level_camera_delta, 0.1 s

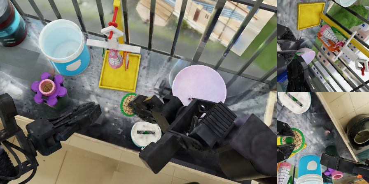R -6 763 192, -58 73 36, -47 -66 59, 17. L -111 747 180, 77 34 54, 61 -65 -45, 19. Camera 891, 0 96 29, 100 0 0

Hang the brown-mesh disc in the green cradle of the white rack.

R491499505500503504483 L500500500500500500499
